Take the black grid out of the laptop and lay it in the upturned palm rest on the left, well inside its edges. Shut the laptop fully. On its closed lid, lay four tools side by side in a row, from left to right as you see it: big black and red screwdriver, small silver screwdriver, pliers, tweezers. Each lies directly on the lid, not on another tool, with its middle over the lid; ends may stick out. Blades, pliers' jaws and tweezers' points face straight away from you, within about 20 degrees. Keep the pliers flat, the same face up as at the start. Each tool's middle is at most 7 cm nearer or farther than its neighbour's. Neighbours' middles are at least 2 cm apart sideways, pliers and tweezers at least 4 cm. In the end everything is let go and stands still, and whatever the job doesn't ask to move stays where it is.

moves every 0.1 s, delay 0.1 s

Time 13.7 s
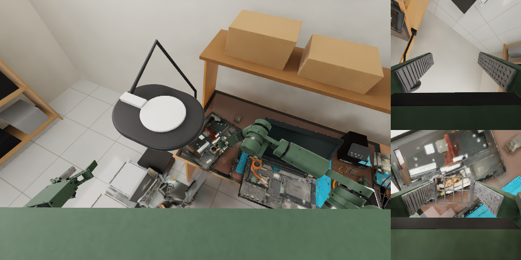C557 R540701362483593533589500546079e608623280 L389662315500553585404525484087e319589235 E500556

B517501521
B517501521
B517501521
B518502521
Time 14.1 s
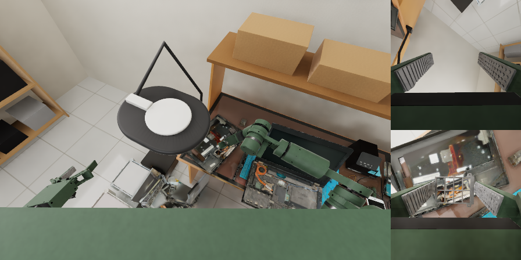C556 R541702364483593533589500546079e609623282 L390662317500553585404525485087e320589238 E500556

B518502521
B518502521
B513501515
B509501510
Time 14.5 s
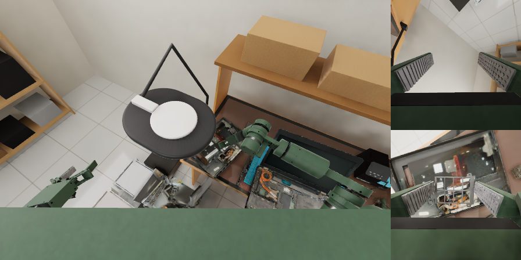C556 R543702364483593533589500545079e611624281 L392662318501553585404525485087e322589239 E500556

B505501505
hold
hold
hold
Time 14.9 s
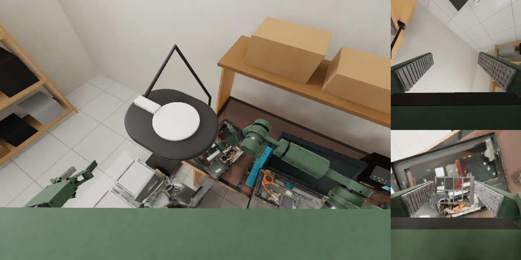C556 R542698364483593533589500546079e611620282 L392659316500553585404525484087e322586237 E500556

hold
R499506501
R498511502
R498513502
R498513502e499495506
R498513502e500494508
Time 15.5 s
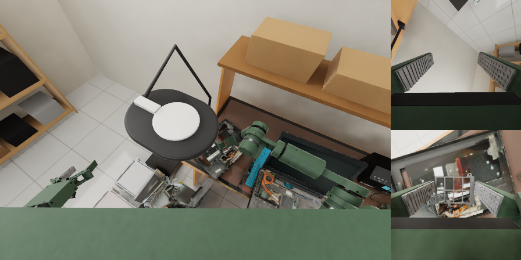C556 R541703364483593533589500546079e609621282 L392659316500553585404525484087e322586237 E500556

R499512503500499499500
R498511502
R499511501
R500513500
